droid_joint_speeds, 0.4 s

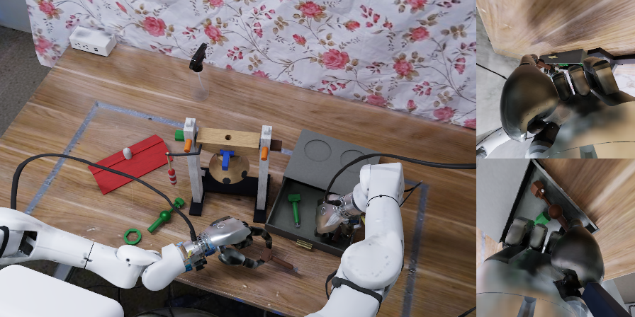R joints 17 -41 -88 -48 -113 61 -49, 563 -324 25, 6 -36 -93, -10 -93 35, 13, tips 4 -160 235, 4 -182 237, 9 -149 145, 31 -152 138, 49 -153 126. L joints 15 36 97 -103 4 20 39, 431 -161 65, 5 -78 -63, 98 -8 17, 32, tips -33 151 226, -33 194 224, -17 159 128, 3 162 122, 21 171 111. Camera -113 -283 1311, 53 19 -83, 33 -94 0

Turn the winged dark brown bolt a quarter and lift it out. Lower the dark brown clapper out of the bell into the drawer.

[0.08, 0.00, -0.20, 0.01, 0.17, -0.06, 0.03, 1.00, 0.000, 0.000, 0.000, 0.000, 0.000, 0.000, 0.000, 0.000, 0.000, 0.000, 0.000, 0.000, 0.000, 0.000, 0.000, 0.08, -0.14, 0.02, 0.35, 0.04, -0.19, 0.07, 0.79, 0.000, 0.000, 0.000, 0.000, 0.000, 0.000, 0.000, 0.000, 0.000, 0.000, 0.000, 0.000, 0.000, 0.000, 0.000]
